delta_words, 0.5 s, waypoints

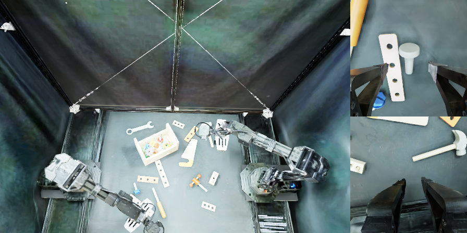R 253 1060 401, -11 99 9, 8 -8 99, 22. L -119 1182 63, 1 100 0, -63 1 -77, 57. Camera 1227, 4 89 45, 100 -4 0

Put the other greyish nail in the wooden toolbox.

R right 0 tipaway 0 open 1 L right 4 down 18 near 9 tipleft 1 close 1
